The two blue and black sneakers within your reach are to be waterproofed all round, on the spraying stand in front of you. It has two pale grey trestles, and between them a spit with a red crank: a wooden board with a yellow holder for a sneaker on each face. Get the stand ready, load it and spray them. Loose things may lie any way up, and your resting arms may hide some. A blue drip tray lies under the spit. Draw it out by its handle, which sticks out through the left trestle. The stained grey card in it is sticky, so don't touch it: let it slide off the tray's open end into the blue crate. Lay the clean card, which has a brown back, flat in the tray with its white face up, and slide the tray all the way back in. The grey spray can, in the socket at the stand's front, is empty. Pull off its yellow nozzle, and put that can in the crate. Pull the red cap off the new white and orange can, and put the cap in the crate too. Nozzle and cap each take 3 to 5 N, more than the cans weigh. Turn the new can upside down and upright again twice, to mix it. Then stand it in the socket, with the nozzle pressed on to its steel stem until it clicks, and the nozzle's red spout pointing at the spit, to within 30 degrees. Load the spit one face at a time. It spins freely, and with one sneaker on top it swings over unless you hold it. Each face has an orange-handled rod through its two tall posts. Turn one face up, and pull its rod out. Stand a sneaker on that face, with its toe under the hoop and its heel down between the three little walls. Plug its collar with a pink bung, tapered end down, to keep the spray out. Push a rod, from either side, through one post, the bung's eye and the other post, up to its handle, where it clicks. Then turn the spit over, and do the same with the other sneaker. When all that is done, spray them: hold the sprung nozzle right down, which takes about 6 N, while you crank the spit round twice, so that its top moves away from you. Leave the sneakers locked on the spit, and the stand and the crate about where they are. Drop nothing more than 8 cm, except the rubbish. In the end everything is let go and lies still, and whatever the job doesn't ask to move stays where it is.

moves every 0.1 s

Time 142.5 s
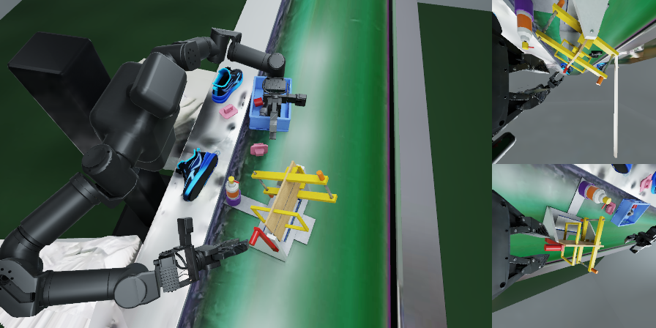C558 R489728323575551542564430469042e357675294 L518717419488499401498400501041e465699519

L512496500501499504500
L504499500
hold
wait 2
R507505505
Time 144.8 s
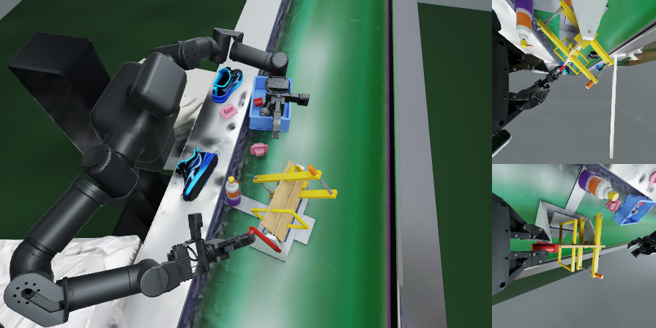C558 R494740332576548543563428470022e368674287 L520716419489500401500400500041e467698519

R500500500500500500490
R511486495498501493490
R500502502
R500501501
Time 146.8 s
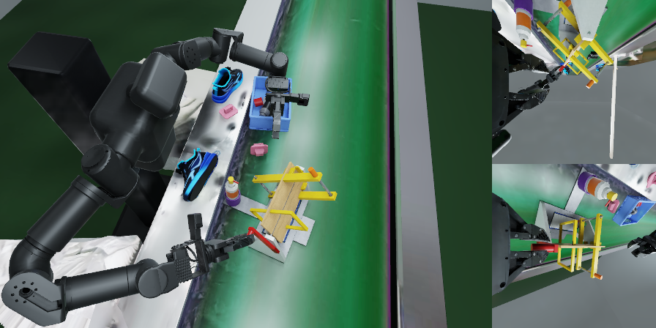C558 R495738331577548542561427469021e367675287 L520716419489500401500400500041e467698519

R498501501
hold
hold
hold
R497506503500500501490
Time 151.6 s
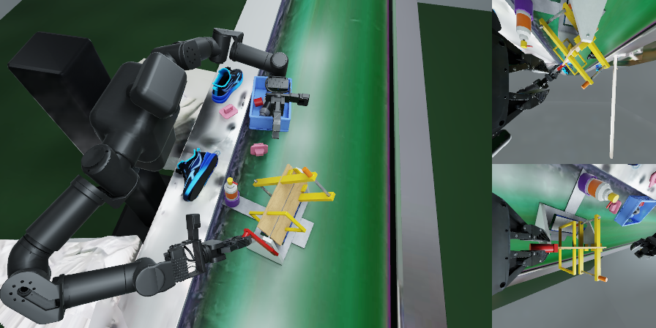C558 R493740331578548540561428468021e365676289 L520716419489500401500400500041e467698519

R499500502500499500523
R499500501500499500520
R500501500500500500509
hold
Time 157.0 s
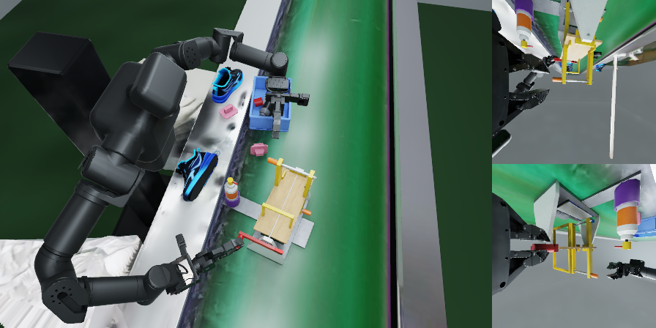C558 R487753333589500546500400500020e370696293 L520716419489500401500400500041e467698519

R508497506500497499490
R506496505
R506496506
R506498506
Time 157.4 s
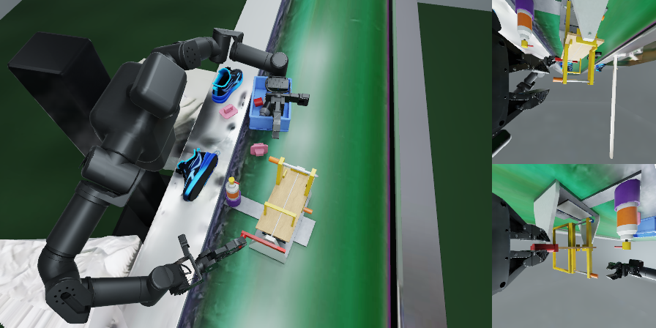C558 R489753333588500547500400500020e371697293 L520716419489500401500400500041e467698519

R505497506
R502497504
R501497504
R501497504
R501497504
R501497503
R501497503
R501497503
R501497503
R501497505
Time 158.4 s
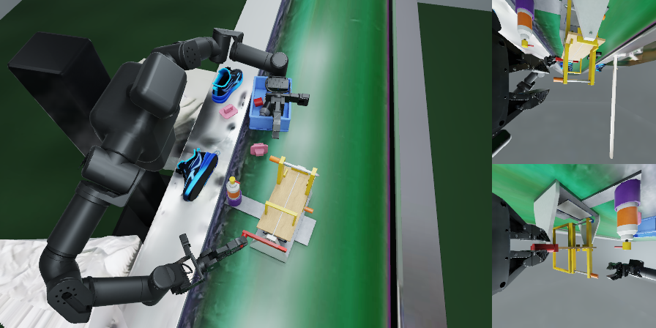C558 R490753334588500547500400500020e372698293 L520716419489500401500400500041e467698519

R502497507
R502497507
R501496507
R500496504
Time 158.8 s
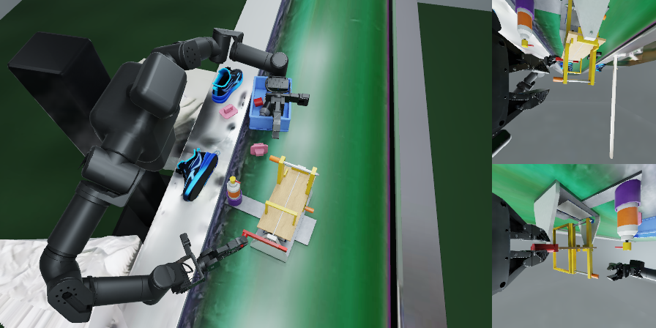C558 R490754334588500547500400500020e372698294 L520716419489500401500400500041e467698519

R499496501
R499497501
hold
hold
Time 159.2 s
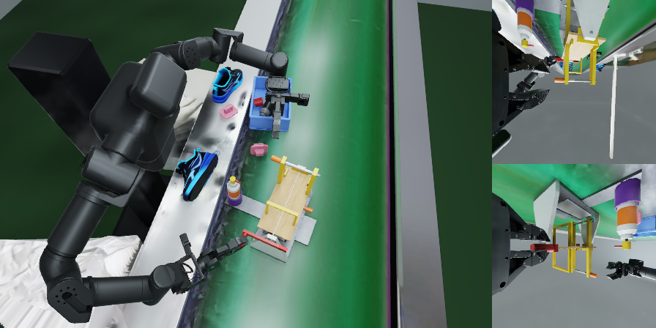C558 R490753334588500548499400500020e372698293 L520716419489500401500400500041e467699518

hold
L500500488
L500500476
L497499466
L497499463
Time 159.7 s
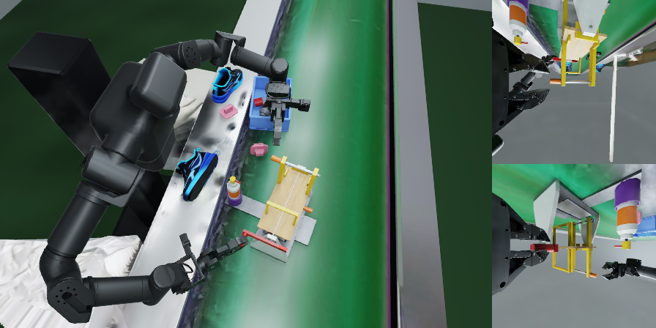C558 R490753334588500548499400500020e372698293 L520717409490501401500400499041e468701516

L497499469
L497498469
L498498465
L496497476
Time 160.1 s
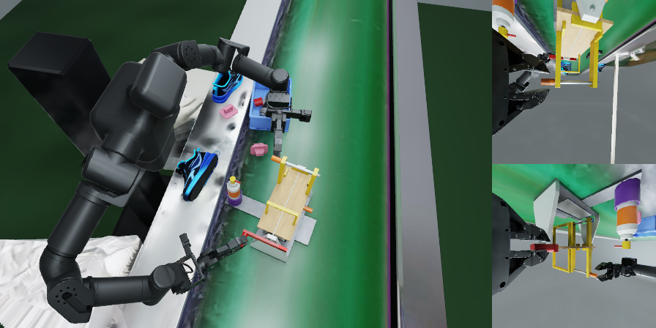C558 R490753334588500548499400500020e372698293 L519717397489500401500400500041e471705511

L497498483
L499499482
L497498486499501500460
L498498494499501500460
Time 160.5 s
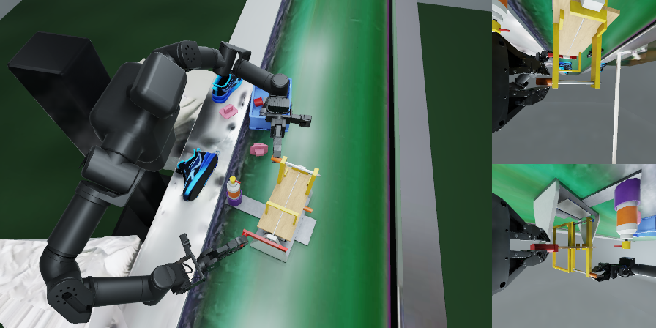C558 R490753334588500548499400500020e372698293 L518717392489500401500400500030e472707508

L500499499500500500471
L500500499500500500483
L500500499500500500483
L500500499500500500483
L497500498
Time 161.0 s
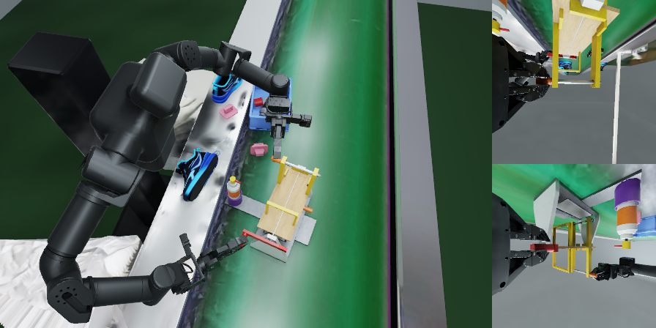C558 R490753334588499548499400500020e372698293 L518717392489500401500400500018e472707509

L496500498
L491500500
L487500503
L484500504
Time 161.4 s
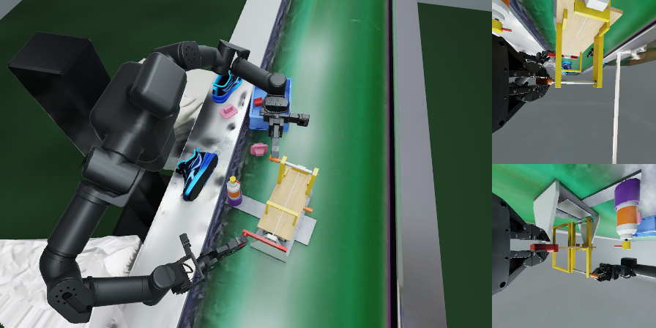C558 R490753334588500548499400500020e372698293 L516717393490500401500400500018e470707511

L485500504
L487500503
L489500502
L491500502
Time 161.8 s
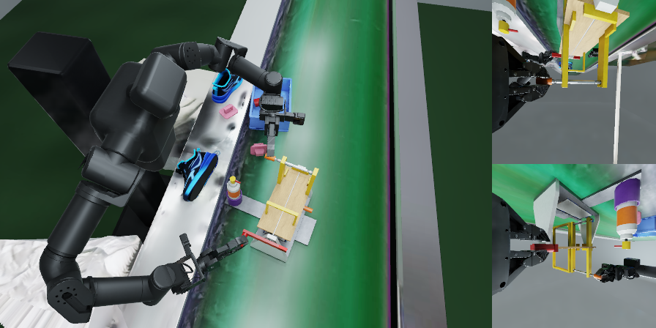C558 R490753334588500548500400500020e372698293 L513717394490500401500400500018e467706513

L491500502
L492500502
L492500502
L493500501
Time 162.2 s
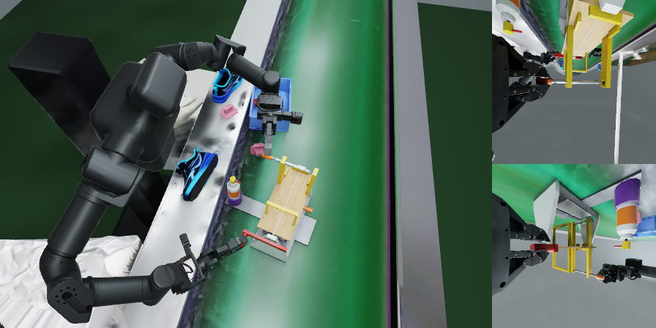C558 R490753334588500548499400500020e372698293 L510717396489500401500400500018e465705515

L495500500
L496500500
L497500499
L498500499
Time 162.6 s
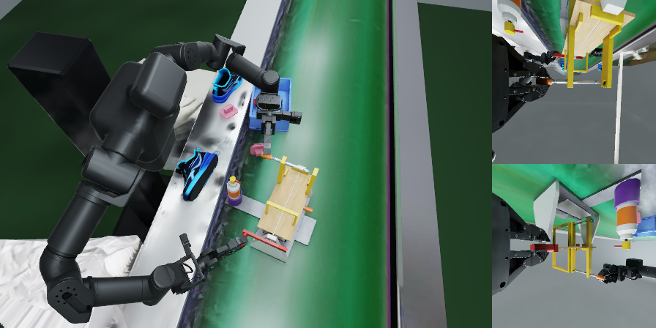C558 R490753334588500548499400500020e372698293 L510717396489500401500400500018e464704516

L498500499
L498500499
L498500499
L498500499
L498500499
L498500499
L498500499
L488500505
L477500510
L467500516
L462500519
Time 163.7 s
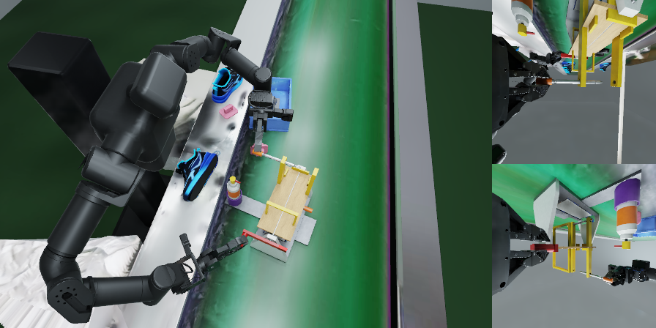C558 R490753334588500548499400500020e372698293 L500717400489500401499400501018e459697523

L458501520
L457501520
L467504525503499501490
L477503518503501501490e521420507
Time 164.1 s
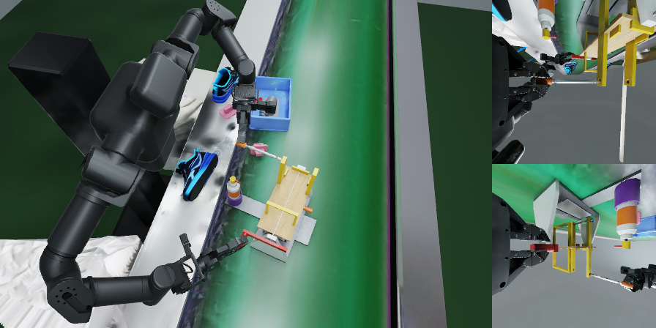C558 R490753334588500548499400500020e372698293 L486716409490500400499400500018e456671532

L475507520505502500490
L499517522517498496490
L523531524534497492490
L540531519535496489490
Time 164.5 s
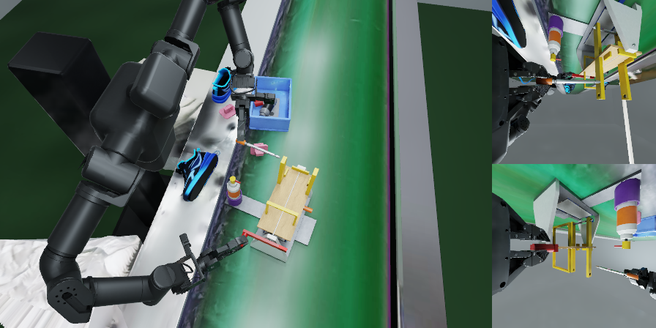C558 R490753334588500548499400500020e372698293 L489726418494531405493405469018e467640524

L540533517533496488490
L537537514529496490490
L534539512527497491490
L532543512526497492490
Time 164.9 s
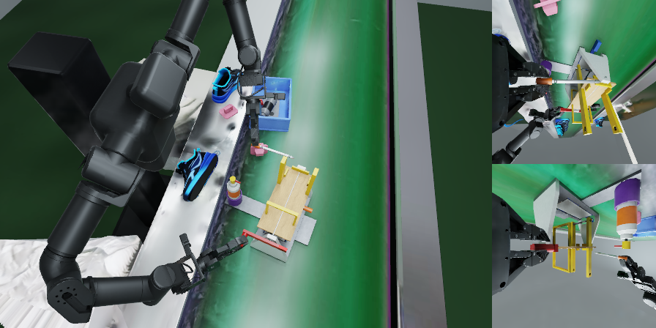C558 R490753334588500548499400500020e372698293 L504742424506569428483429431018e473632516

L531543511525497492490
L528545510523497493490
L527547510522497493490
L525550510522497494490
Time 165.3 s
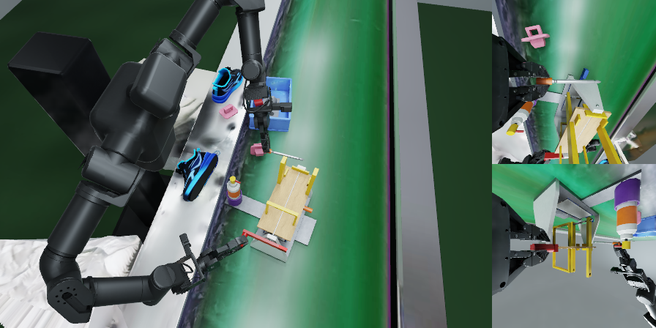C558 R490753334588500548499400500020e372698293 L516761430518588456480459411018e486635504

L523551508521498495490
L522551507519498495490e536532461
L521552507519498495490e531538461
L519551506517498495490
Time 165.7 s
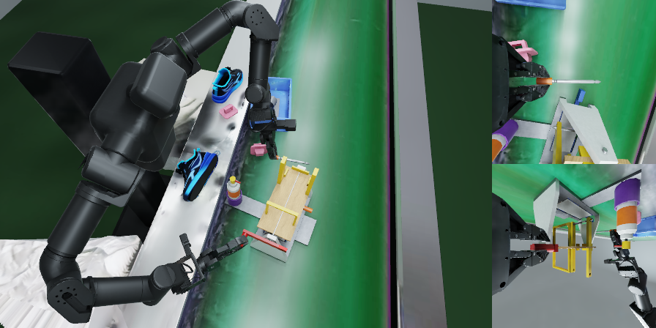C558 R490753334588500548499400500020e372698293 L525782434527595483481488403018e499647488

L517549504515498495490
L510543504509498497490
L504537500504499499490
L503527500
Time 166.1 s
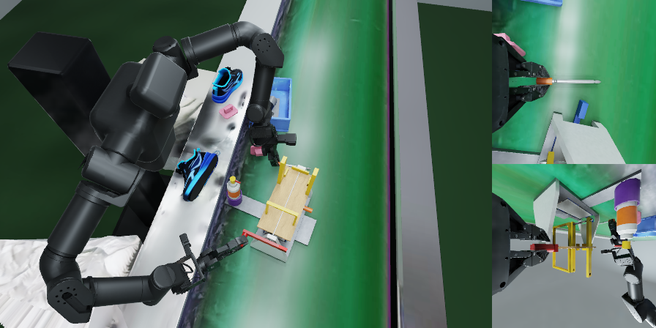C558 R490753334588500548499400500020e372698293 L528798436530595495483500402018e505660477

L502519498
L503509498e500510501
L502503498e499505503
hold
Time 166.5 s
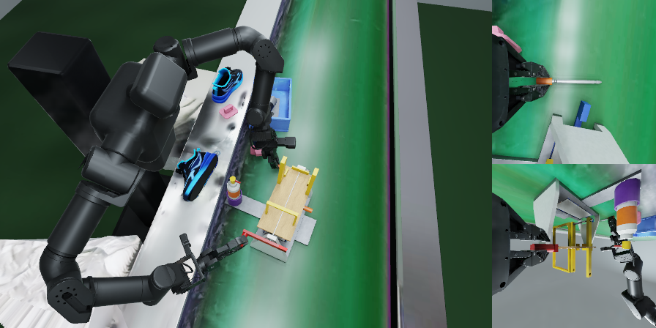C558 R490753334588500548499400500020e372698293 L529801435530595495483500402018e505664476

hold
hold
L501500500500500500521
L501500500500500500521
L501500500500500500518
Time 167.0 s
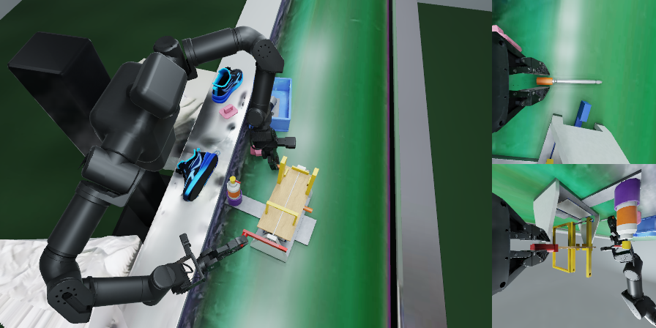C558 R490753334588500548499400500020e372698293 L529801435530595495483500402033e505664476

L502500500500500500507
hold
hold
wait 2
L497487500
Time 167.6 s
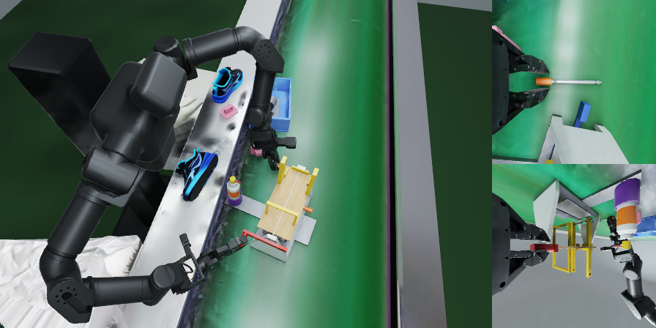C558 R490753334588500548499400500020e372698293 L529801435530595495482501402037e505664476

L493475501
L487463509500500501500
L482457515500501502500
L478459528501503504523
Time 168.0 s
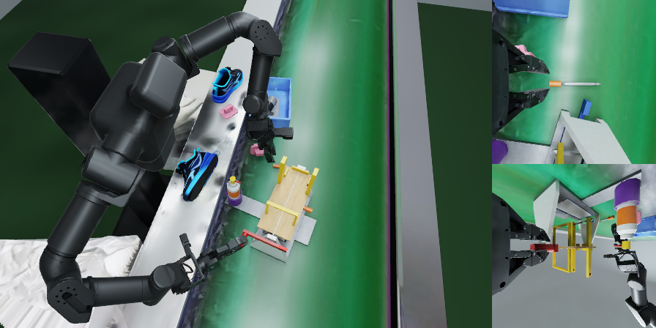C558 R490753334588500548499400500020e372698293 L522787440527596495481500402040e501651485

L475463537501504506523e474461541
L475466543501504508517e469463542
L475467542501504508506
L481472536501503505500
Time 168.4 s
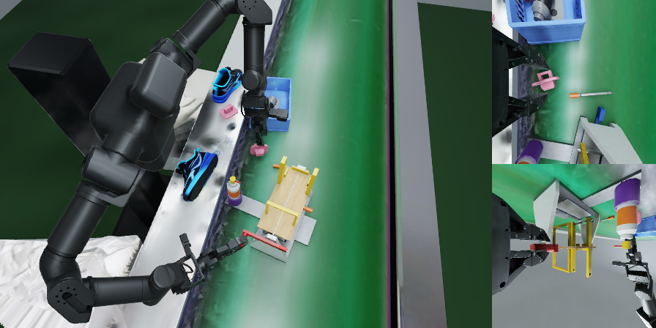C558 R490753334588500548499400500020e372698293 L511774456516599495474499403060e491636499

L484479531501502504500
L484482528501502505500
L489488519501502503500
L489489520501502503500
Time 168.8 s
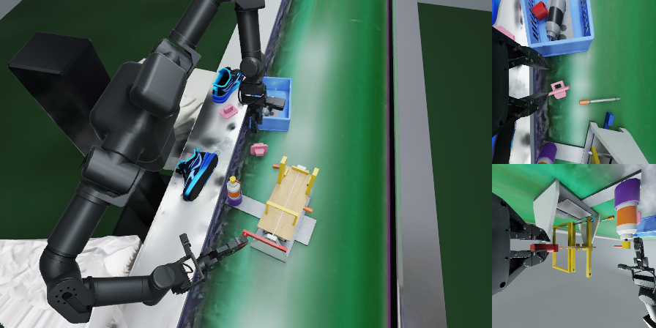C558 R490753334588500548499400500020e372698293 L506768466509599496471499404060e483628503

L483487525500503505500
L483485530501503505500
L489490521501501503500
L488491521501502503500e486490505
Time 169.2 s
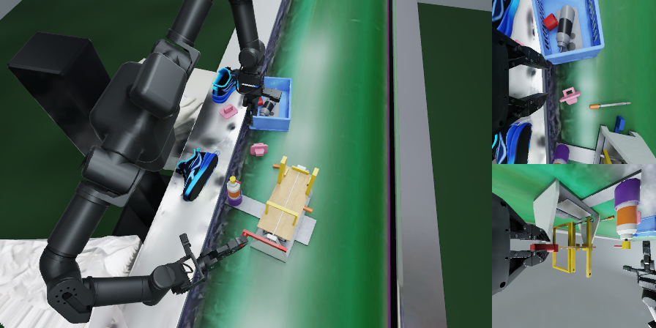C558 R490753334588500548499400500020e372698293 L500764476503600496468497405060e477622505

L483489526501503505500
L483488529502502505500
L485489531502503504500
L483490531501503505500
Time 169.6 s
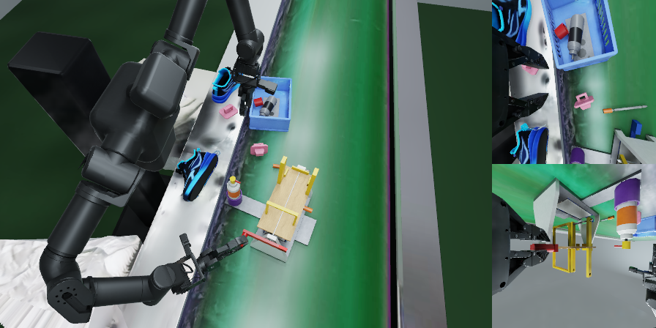C558 R490753334588500548499400500020e372698293 L492759487495600497463496407060e471617505

L488493523501501504500
L489494524502501503500
L484494529502503504500
L481493533502503506500
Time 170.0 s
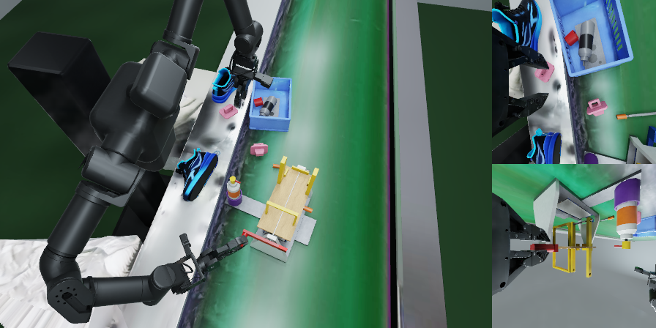C558 R490753334588500548499400500020e372698293 L486757497488599499460495408060e468615506

L488495522501502504500
L489496522501502503500e492498504
L483496528501502505500
L481497532501502505500
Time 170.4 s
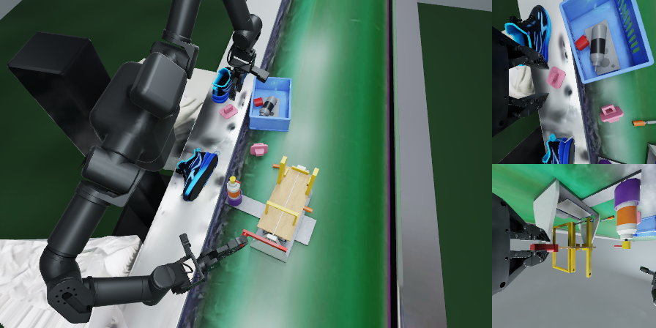C558 R490753334588500548499400500020e372698293 L480755507481598501457493410060e465614506

L487498522501502503500
L486499521501501504500
L483499527501503505500
L480500533502503506500
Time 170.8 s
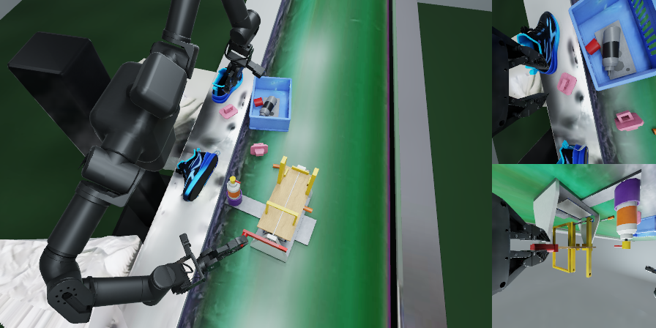C558 R490753334588500548499400500020e372698293 L474755518475597504454491412060e464614508

L486500521501501504500
L486501520501501504500
L485502522501502504500
L486502521501502504500
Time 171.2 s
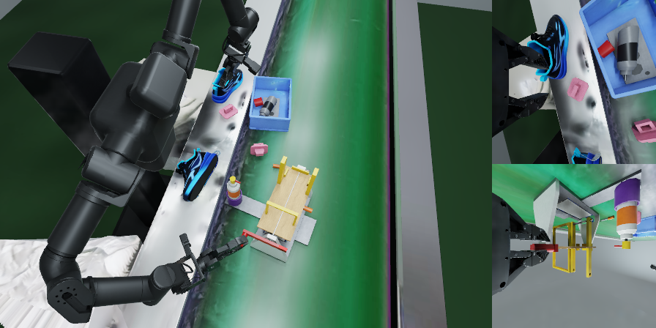C558 R490753334588500548499400500020e372698293 L468755527470595506452490413060e465615509

L489502516500501503500
L491502513500501503500
L494501508
L496501506
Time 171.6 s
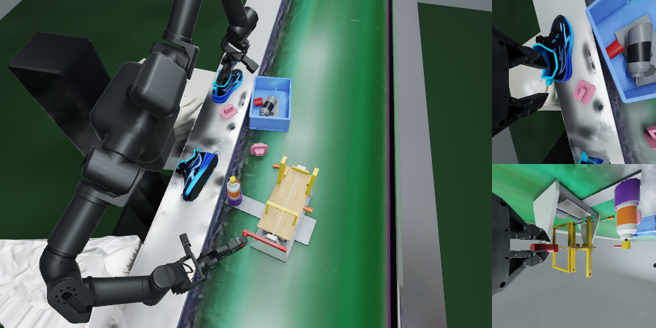C558 R490753334588500548499400500020e372698293 L465755531466594507451489413060e465616510

L495501507500501501500
L495501507
L497501505
L497501504500500501500
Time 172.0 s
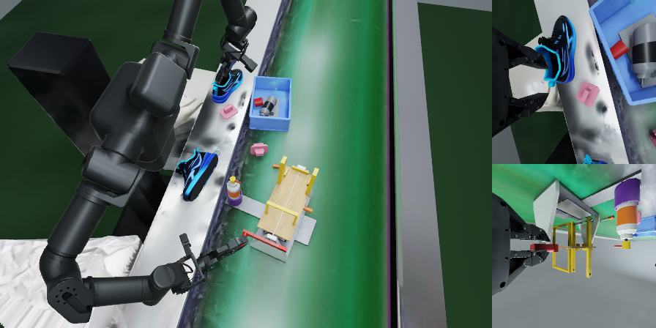C558 R490753334588500548499400500020e372698293 L463755534465594507451488414060e465617510

L497501504
L497501505500501501500
L496501505
L498501502
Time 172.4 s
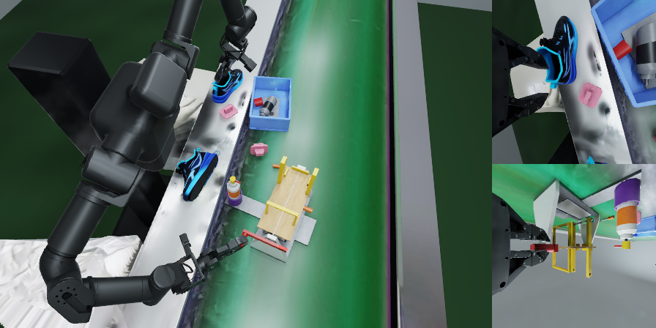C558 R490753334588500548499400500020e372698293 L462756536464593508450488414060e465617510

hold
hold
hold
L496511500
L493522501500501501500
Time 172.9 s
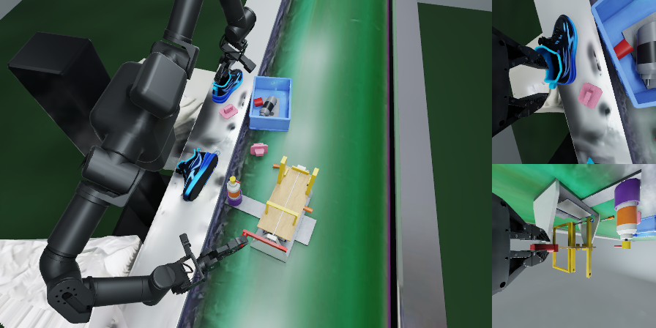C558 R490753334588500548499400500020e372698293 L462757536465593508450488414060e465618511

L488529501
L490527502
L492520501500501500500
L495516501
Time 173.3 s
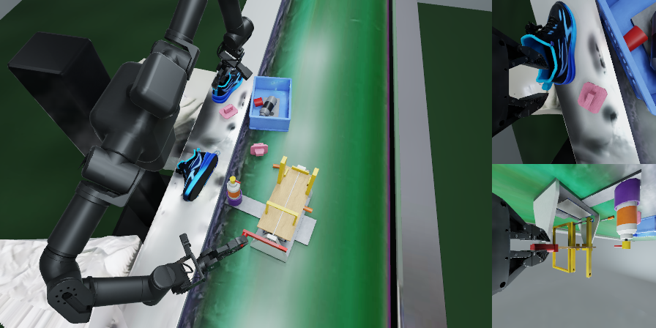C558 R490753334588500548499400500020e372698293 L458768536464593508449488415060e467627517

L495515501
L495513501
L497510501
L498508501
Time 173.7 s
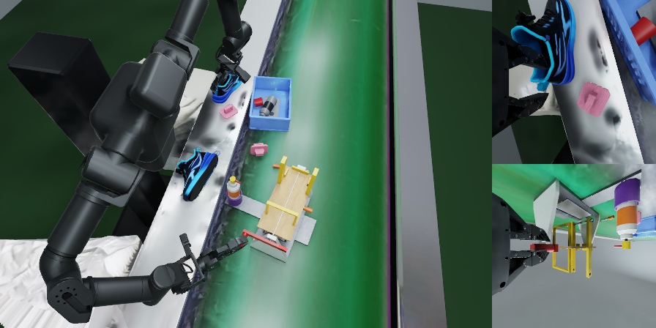C558 R490753334588500548499400500020e372698293 L456773536464593508449487415060e468631519

L498507501
L498506501
L499506501
L499506501
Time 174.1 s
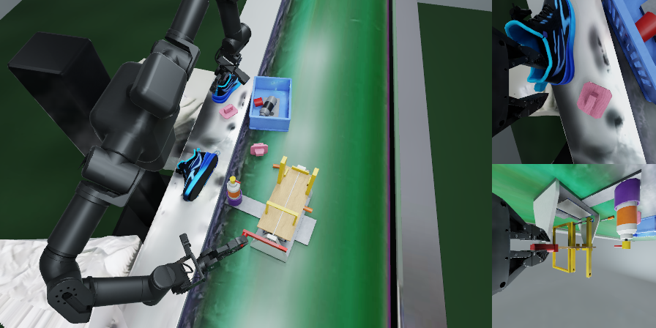C558 R490753334588500548499400500020e372698293 L455775537464593508449487415060e468633520

L499506501
L499505501
L500502501501501500460
L501501501501501500460
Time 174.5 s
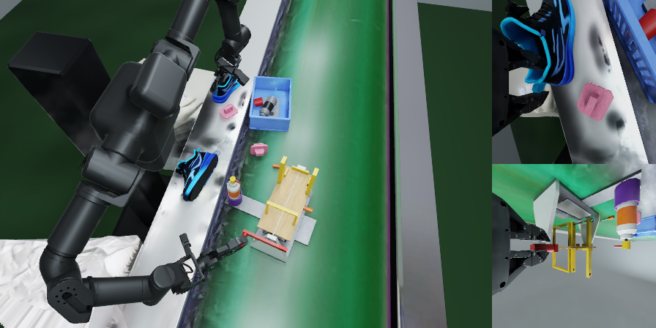C558 R490753334588500548499400500020e372698293 L454777537464593509449488415042e468634521

L501500500500500500460
L500500499500500500468
L500500499500500500479
L501500502500500500482
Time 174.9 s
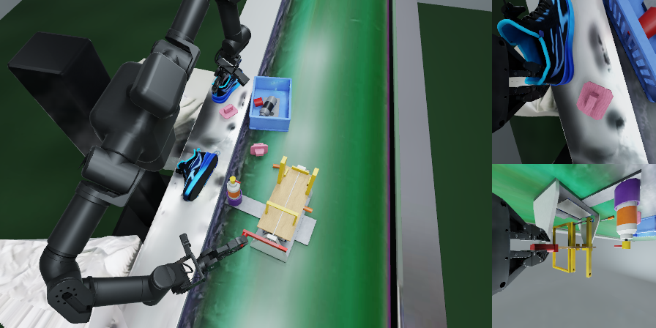C558 R490753334588500548499400500020e372698293 L454777536463593508449487415018e468634521

L501500502500500500482
L501500501501500500483
hold
hold
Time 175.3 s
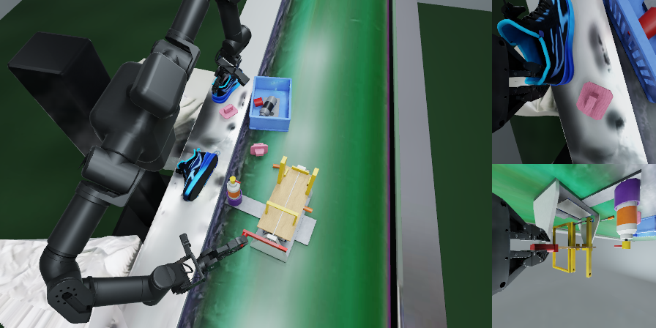C558 R490753334588500548499400500020e372698293 L454777536463593508449487415018e468635521

hold
hold
hold
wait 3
L501487501
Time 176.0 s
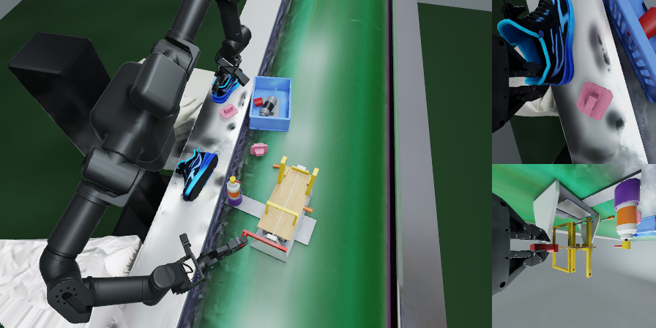C558 R490753334588500548499400500020e372698293 L454777536463593509449488415018e468635521

L501475501
L502461497500502500490
L502456491499504500490
L510457479500511501490
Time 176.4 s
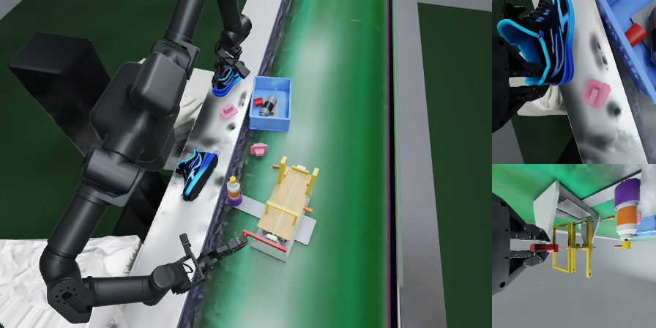C558 R490753334588500548499400500020e372698293 L456761535464593511444489418018e467620512

L516461468500516501490
L521465457499520501490
L521466456500521502490
L522467454500522502490
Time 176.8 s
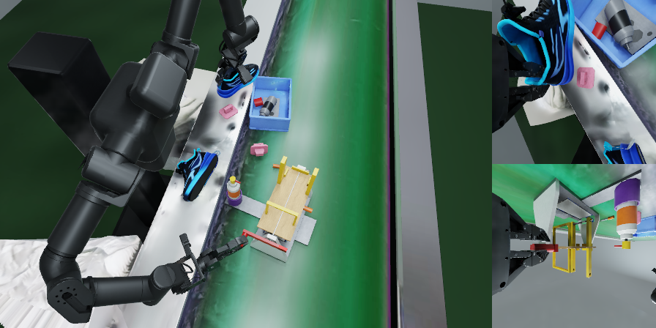C558 R490753334588500548499400500020e372698293 L465747519467592522424488436018e466607497

L522468455500523502490
L522468456500523502490
L522467457501522502490
L524467458501523501490e481483477
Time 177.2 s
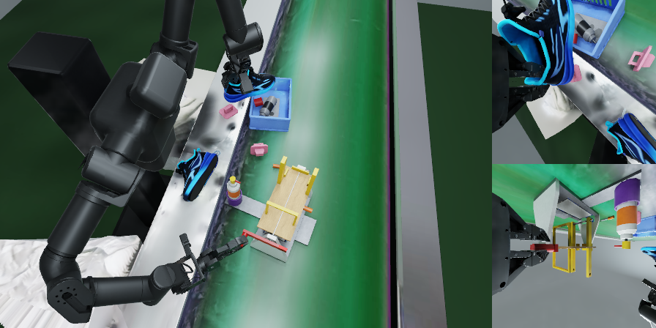C558 R490753334588500548499400500020e372698293 L473736503473591530410486459018e463599482

L525467459501524501490e479487489
L528468458500525501490
L529467459500525501490
L530467461501526501490e484494499
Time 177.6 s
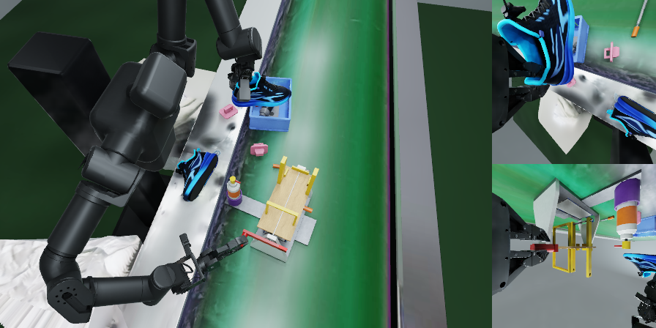C558 R490753334588500548499400500020e372698293 L484721485484590540401484497018e455593476

L532467463501526500490e488498509
L535467462500526500490
L535467463500527501490
L535467465501527501490e496502511
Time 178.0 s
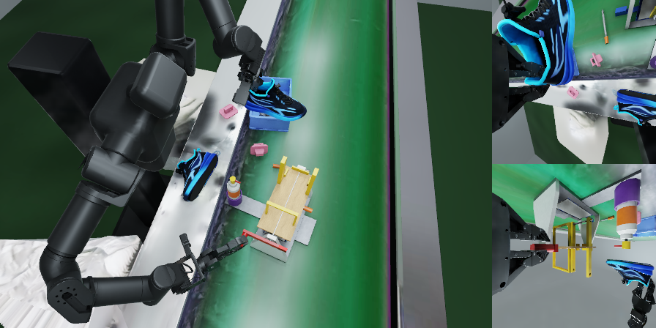C558 R490753334588500548499400500020e372698293 L498708470499589545408482535018e451593478

L535466466501527501490e501504516
L535467464500527502490
L534467466500527502490
L537469467500528501490
